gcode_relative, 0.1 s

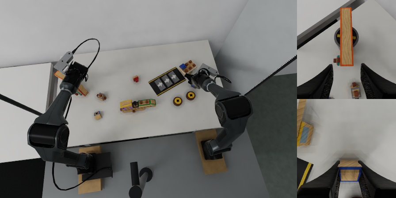R 373 -309 16, 19 -17 -97, -65 -76 0, 31. L 375 337 182, 30 42 -85, 81 -58 0, 49. Camera -46 -5 908, 37 -2 -93, -9 -100 -2

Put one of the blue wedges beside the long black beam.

T1 G91 G1 X-0.7 Y-1.7 Z-0.5 A0.0 B0.1 C-0.3 S0.0
T2 G91 G1 X0.0 Y0.0 Z0.0 A0.0 B0.0 C0.0 S48.6
